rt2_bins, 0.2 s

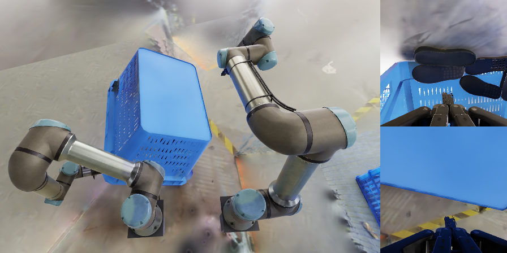R 630 -199 680, 15 39 -91, 94 24 25, 1. L 355 436 214, 31 -87 -38, 95 30 8, 1. Camera -154 12 1458, 52 -2 -85, -5 -100 -1

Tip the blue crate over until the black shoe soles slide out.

0 128 128 128 128 128 128 255 125 123 128 128 128 130 249
